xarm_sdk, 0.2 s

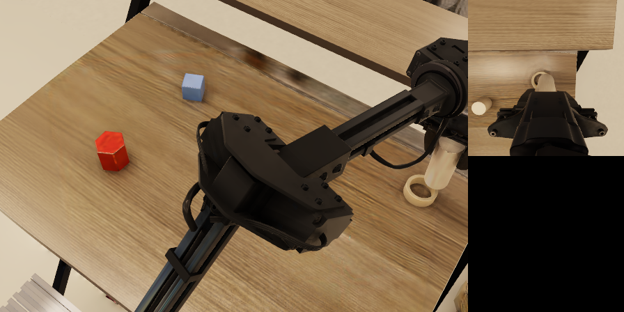R 451 -140 115, 16 -4 -99, -1 -100 4, 29. Camera 16 -145 599, 48 34 -81, 58 -81 0
arm.set_servo_cartesian([450.6, -140.2, 115.4, 177.6, -9.1, -0.3])
arm.set_gripper_position(489)

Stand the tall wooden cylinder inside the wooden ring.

arm.set_servo_cartesian([463.2, -138.4, 113.0, 177.0, -9.9, 0.0])
arm.set_gripper_position(0)
